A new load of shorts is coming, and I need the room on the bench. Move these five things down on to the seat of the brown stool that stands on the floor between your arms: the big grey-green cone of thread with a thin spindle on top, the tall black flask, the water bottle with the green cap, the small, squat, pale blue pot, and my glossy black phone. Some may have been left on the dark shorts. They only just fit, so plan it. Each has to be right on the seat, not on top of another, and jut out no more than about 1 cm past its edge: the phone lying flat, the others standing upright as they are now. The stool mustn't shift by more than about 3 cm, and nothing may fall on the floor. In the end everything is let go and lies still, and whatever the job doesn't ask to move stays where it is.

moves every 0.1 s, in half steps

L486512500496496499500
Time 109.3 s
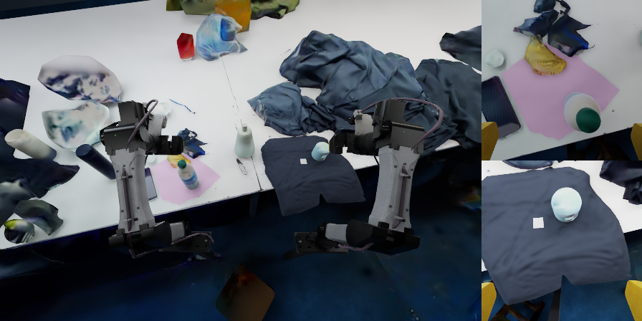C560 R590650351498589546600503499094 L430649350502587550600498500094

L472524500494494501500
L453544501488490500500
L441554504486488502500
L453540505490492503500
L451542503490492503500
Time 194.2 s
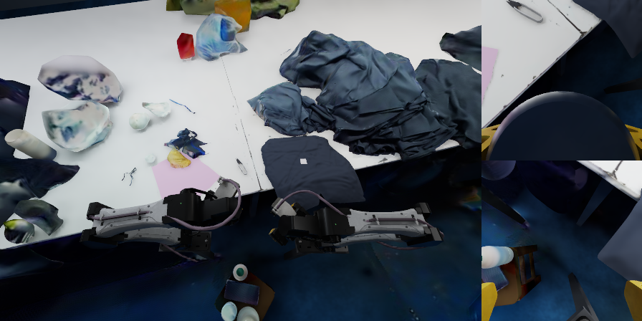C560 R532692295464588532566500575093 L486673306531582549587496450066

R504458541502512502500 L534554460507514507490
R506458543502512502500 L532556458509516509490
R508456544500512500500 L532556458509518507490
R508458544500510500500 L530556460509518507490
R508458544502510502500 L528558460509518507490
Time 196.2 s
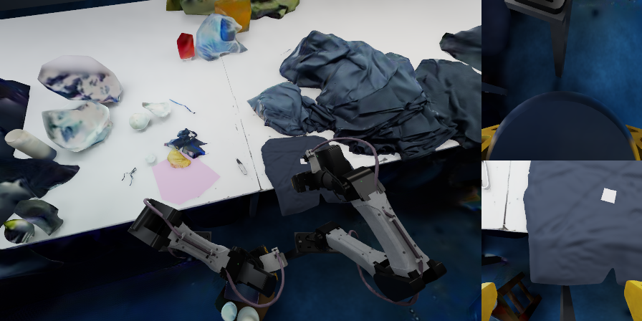C560 R557669331484587546595501531093 L524710260558580517535495406066

R524464548500510500500 L502582458511532510490
R524466548500510500500 L498584459511530510490
R525466550502510502500 L489586460510532512490
R525466550502512502500 L487588460511532510490
R525464550502512502500 L485586462511532510490
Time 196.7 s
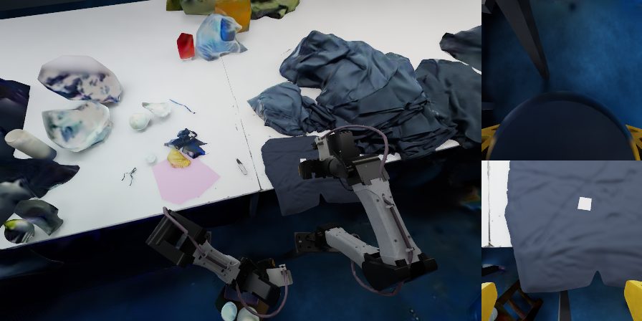C560 R565665339490588547598501520093 L530722249561579507517495402066

R522468546500510500500 L482590459511532510490
R520472543500508500500 L480592459511532510490
R518474541502508500500 L477588462511530510490
R515478536502506500500 L477586462511530510490
R510480532502504502500 L483576463509528507490
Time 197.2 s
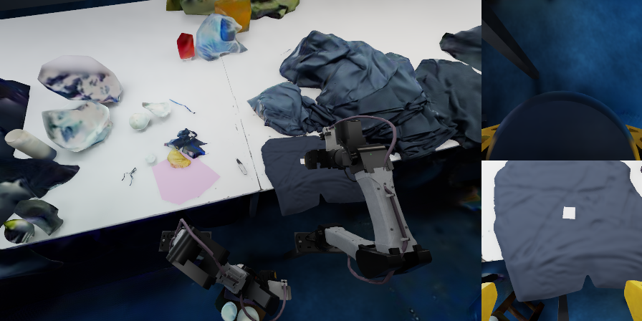C560 R570661345494588548599500511093 L531737240559580497498498400066

R506482529500504502500 L489564464507526505490
R504484527 L495548467506524503490
R501488524 L501534468502520498490
R499490520 L502524470502516498490
R497490518 L499522476502514500490
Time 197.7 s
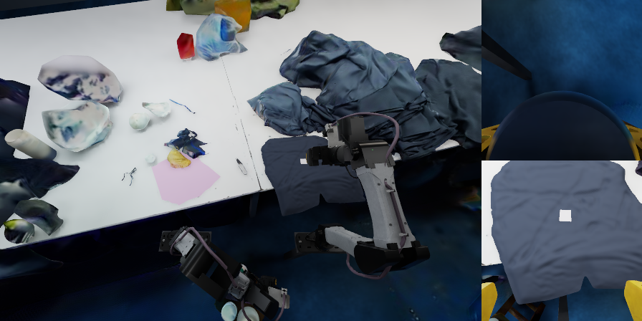C560 R572660347495588547600501509093 L531748233557582491485499401066

R499488518502500500500 L497522479502512500490
R499488520 L496520483502512500490
R499490520 L496518483502510500490
R499490520 L496518483502510500490
R499490520 L496518483502510500490
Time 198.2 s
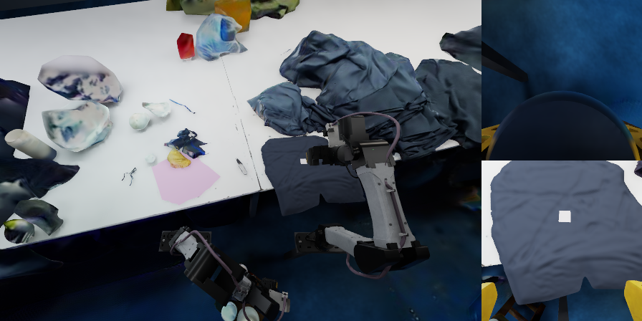C560 R572659347495588548600501508093 L531750231556582489481499402066

R497490520 L494514487502508500490
R497490518 L493510491502506500490
R497490518 L493506493
R498494514 L495504495
R499496508 L495504495
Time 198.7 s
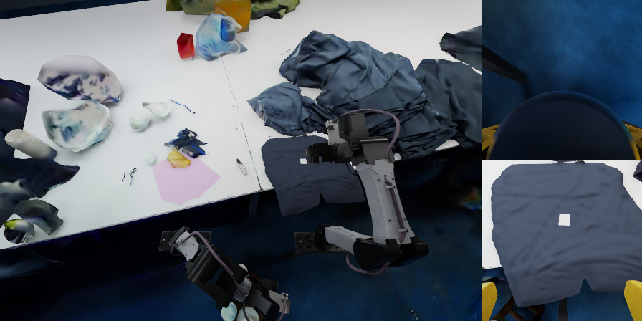C560 R572658349495588548600501508093 L531752230556582488480499402066

R499498504 L495504495
L494506497
L494506499
L496504501
L496502501
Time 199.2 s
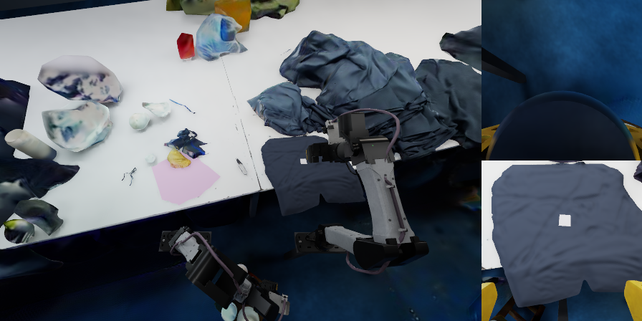C560 R572658350495588548600501509093 L531752229556582487478500402066

hold
hold
hold
L497502504
hold
L497502504
L497502504
L497502504
L497502504
L497502504
L497502504
L497502504
L497502504
L497502504
L498502502
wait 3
L499510506
L499518508
L497520508
L497522508
L499520506
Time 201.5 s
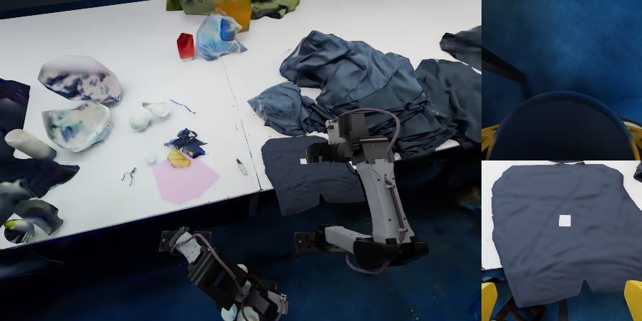C560 R572658350495588548600501509093 L530755230556582487478500403066

L502518502
L502518502
L504518503
L504512501
L506506501
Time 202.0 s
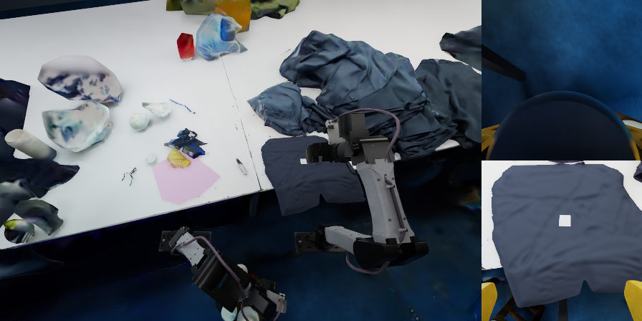C560 R572658350495588548600501509093 L529758230555582487477500403066

L508500499
L508498499
L508498499
L508498499
L508500499
L506500499
L507498497
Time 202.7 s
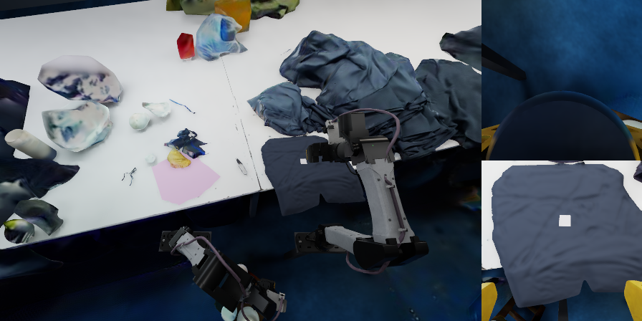C560 R572658350495588548600501509093 L529759231555582487478500403066

L507496497
L507494495
L507494495
L507496495
L507496497
L505496497
hold
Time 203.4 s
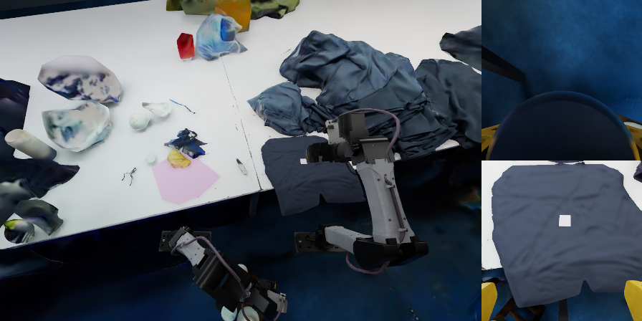C560 R572658350495588548600501509093 L530759230556582487478500403066

hold
hold
L500502500500500500524
L500504500500500500524
L500504500500500500520
L489512509
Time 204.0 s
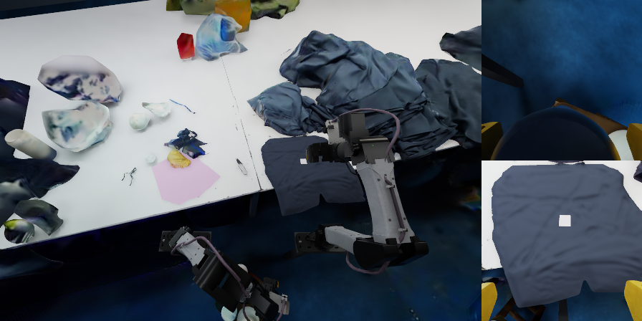C560 R572658350495588548600501509093 L532757229558580485477499403088

L489492509505500505500
L493470507505500505500
L497430504
L509386495
L511362493495500493500
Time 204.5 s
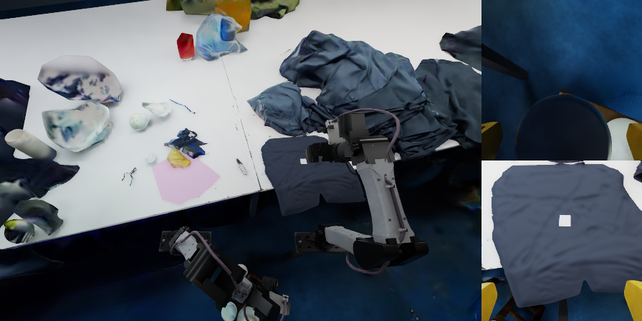C560 R572658350495588548600501509093 L531748230554583488477501403088

L507360495497500493500
L502380498497500495506
L500394500497500495506
L500434500
L498466502
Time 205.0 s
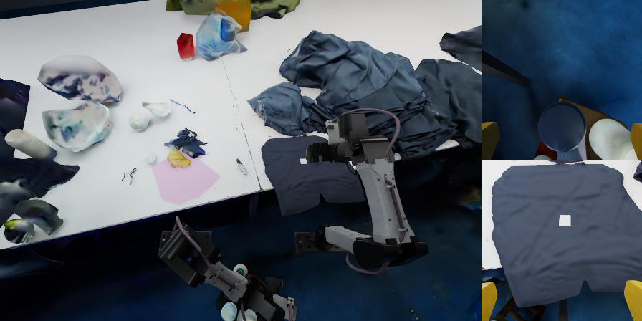C560 R572658350495588548600501509093 L532727229557581486478499403093

L498488502
L493496505
L493496505
L493494505
L495494503
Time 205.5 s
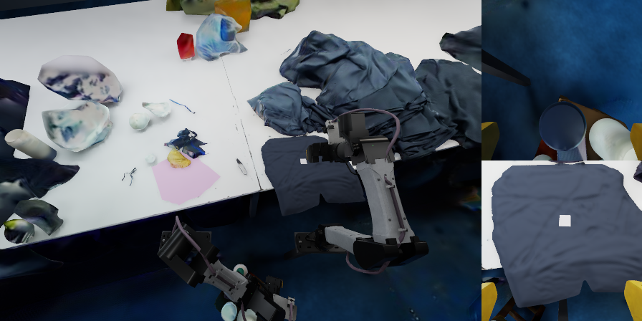C560 R572658350495588548600501509093 L532727229556582487478500403093

L498494502
hold
L496502501
L496502501
L496502501
L496502501
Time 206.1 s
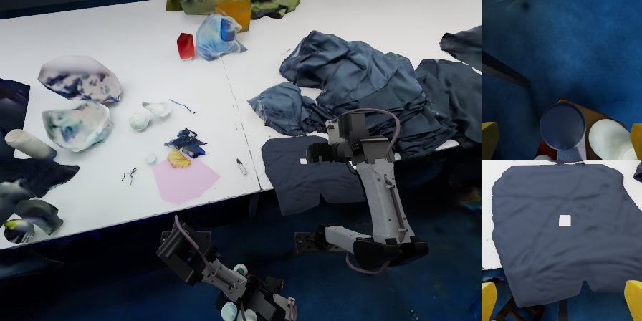C560 R572658350495588548600501509093 L532726229557581486478499403093

L496504501
L496506501
L496504501
L496504501
L496504501
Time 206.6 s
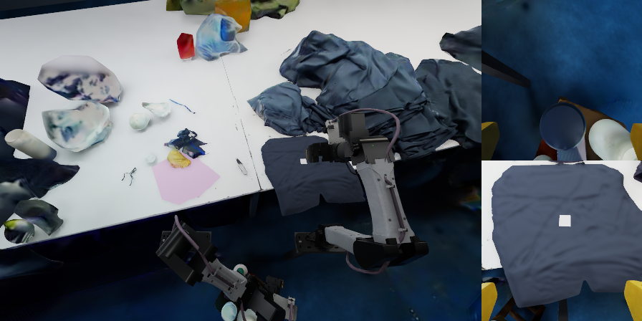C560 R572658350495588548600501509093 L532726229557581486478499403093

L496504501
L496504501
L496504501
L498504502
hold
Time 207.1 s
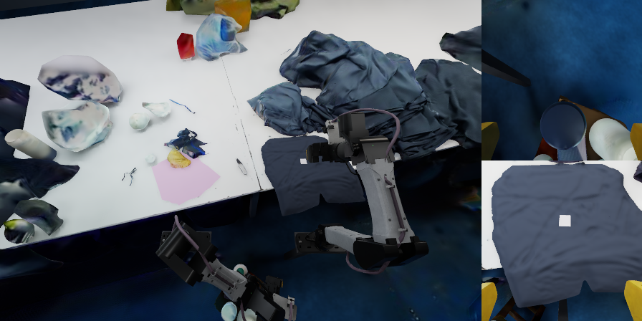C560 R572658350495588548600501509093 L532726229557581487478500403093

hold
hold
hold
hold
hold
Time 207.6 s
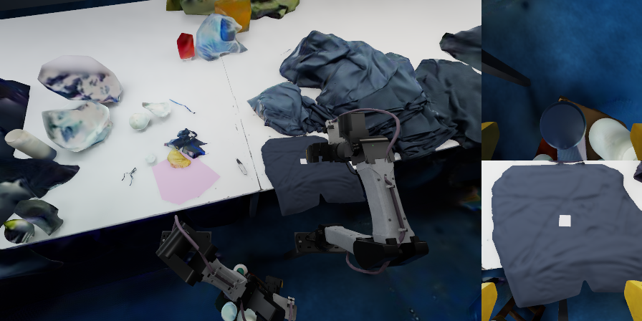C560 R572658350495588548600501509093 L531726229557581487477499403093

done
